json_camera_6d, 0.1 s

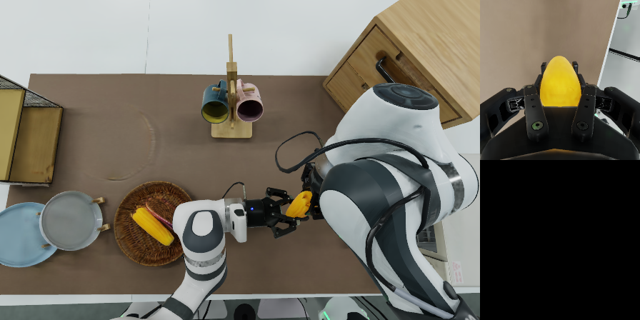R 174 113 522, -8 57 82, 8 82 -56, 49. L 175 140 563, 99 -4 11, 9 83 -56, 48. Camera 758, 1 -16 -99
{"right": {"position": [0.174, 0.113, 0.522], "rotation": [0.993, -0.023, 0.114, 0.084, 0.821, -0.565], "gripper": 0.049}, "left": {"position": [0.175, 0.140, 0.563], "rotation": [0.064, -0.562, -0.825, 0.095, 0.826, -0.556], "gripper": 0.048}}

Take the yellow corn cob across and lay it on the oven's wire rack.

{"right": {"position": [0.170, 0.114, 0.523], "rotation": [0.991, -0.022, 0.130, 0.091, 0.825, -0.558], "gripper": 0.008}, "left": {"position": [0.174, 0.141, 0.562], "rotation": [0.063, -0.565, -0.823, 0.095, 0.824, -0.558], "gripper": 0.007}}
